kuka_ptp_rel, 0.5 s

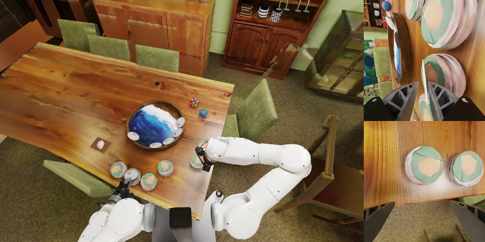R joints 38 -40 -48 -129 95 56 -5, 344 -145 129, 19 5 -98, 91 -39 15, 81. L joints -1 51 58 -128 52 -7 12, 259 323 77, 84 -23 -49, -47 12 -87, 14. Camera -117 -8 1259, 56 1 -83, -1 -100 -2

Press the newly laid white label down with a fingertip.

L: PTP_REL {A1 5.03, A2 3.04, A3 -3.12, A4 -1.33, A5 0.69, A6 -2.55, A7 2.71}
L: GRIP(15.0)
